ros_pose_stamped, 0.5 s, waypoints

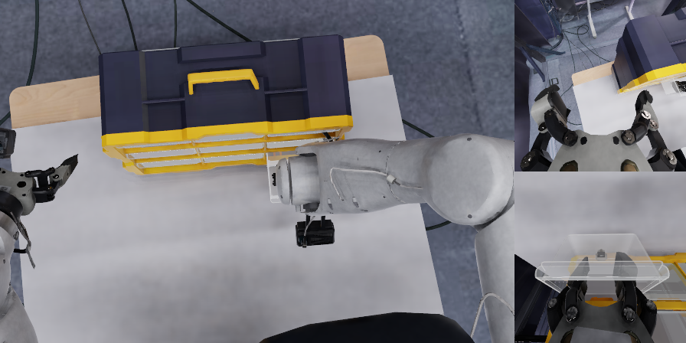R 388 -73 58, 15 -1 -99, 6 100 0, 44. L 454 340 322, 77 -23 -60, -30 -95 -1, 120. Camera 222 32 1275, 15 -2 -99, -15 -99 0
right_pose: {position: {x: 0.3884, y: -0.0728, z: 0.0580}, orientation: {x: 0.029, y: 0.997, z: -0.001, w: 0.073}}
right_gripper: {position: 0.0441}
left_pose: {position: {x: 0.4545, y: 0.3399, z: 0.3220}, orientation: {x: 0.884, y: -0.138, z: 0.443, w: 0.063}}
left_gripper: {position: 0.1202}

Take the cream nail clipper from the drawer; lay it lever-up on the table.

right_pose: {position: {x: 0.3861, y: -0.0726, z: 0.0561}, orientation: {x: 0.028, y: 0.997, z: 0.000, w: 0.071}}
right_gripper: {position: 0.0000}
